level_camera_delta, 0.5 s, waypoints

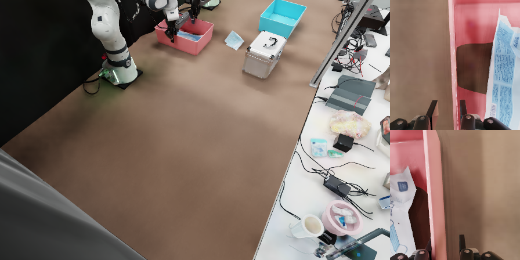R -127 785 1245, 3 100 6, -51 7 -86, 30. L 4 782 1464, -4 100 -6, -50 -7 -86, 30. Camera 867, 1 82 57, 100 -1 0

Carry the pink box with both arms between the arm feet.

R504495509501500499514 L497496493499500501514
